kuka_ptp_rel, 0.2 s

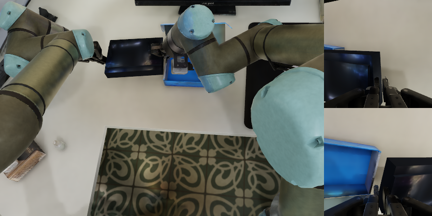R joints 100 -74 122 -165 -80 27, 551 -28 113, 42 25 -87, 16 92 34, 9. L joints 79 -61 96 -126 -120 8, 620 180 105, -7 -49 -87, 31 82 -49, 8. Camera 12 12 902, 42 3 -91, -27 -95 -16

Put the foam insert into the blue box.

R: PTP_REL {A1 -1.27, A2 -1.19, A3 1.39, A4 -0.03, A5 0.58, A6 -1.03}
R: GRIP(9.9)
L: PTP_REL {A1 -0.99, A2 -0.44, A3 0.63, A4 -0.60, A5 -0.17, A6 -0.88}
L: GRIP(8.1)
